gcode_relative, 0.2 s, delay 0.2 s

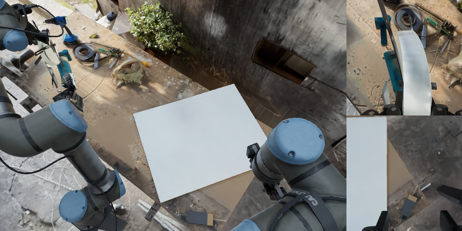R 355 -146 556, 14 -11 -98, -62 -79 0, 65. L 473 924 421, 35 18 -92, 66 -74 11, 28. Camera 85 -30 1200, 42 26 -87, 53 -85 0

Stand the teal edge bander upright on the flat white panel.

T1 G91 G1 X0.0 Y0.0 Z0.0 A0.0 B0.0 C0.0 S65.3
T2 G91 G1 X5.5 Y-42.0 Z1.5 A0.0 B0.1 C-3.7 S0.5
